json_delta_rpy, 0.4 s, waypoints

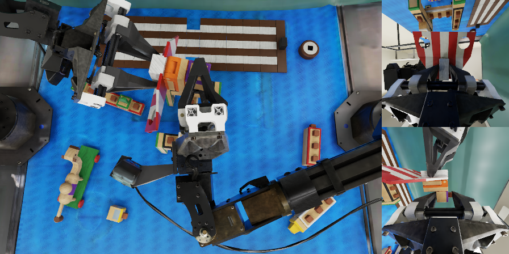R 11 -1 325, 100 7 5, -5 -3 100, 42. L 27 66 301, -14 -85 -50, 98 -19 6, 28. Camera -138 9 678, 20 0 -98, 1 -100 0

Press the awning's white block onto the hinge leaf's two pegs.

{"right": {"position": {"x": -1.9, "y": 0.0, "z": -1.8}, "rotation": {"roll": -0.5, "pitch": -0.5, "yaw": 0.0}, "grip": 0.93}, "left": {"position": {"x": 0.2, "y": 0.4, "z": -0.1}, "rotation": {"roll": -0.8, "pitch": 0.2, "yaw": -0.6}, "grip": 0.00}}
